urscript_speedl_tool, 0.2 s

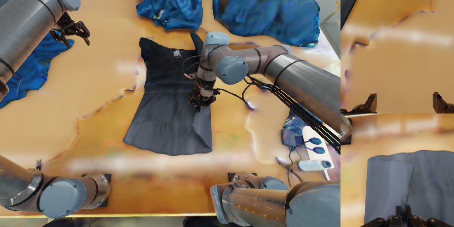R 134 604 278, -6 92 -38, -99 -1 15, 9. L -445 500 571, 0 100 0, -98 0 -17, 87. Camera 759, 0 92 39, 100 0 0

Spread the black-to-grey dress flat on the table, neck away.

speedl(in_tool([-0.001, -0.058, -0.019, 0.00, -0.10, 0.01]), a=5) # right
rq_move(255) # right
speedl(in_tool([0.000, 0.000, 0.000, 0.00, 0.00, 0.00]), a=5) # left
rq_move(1) # left
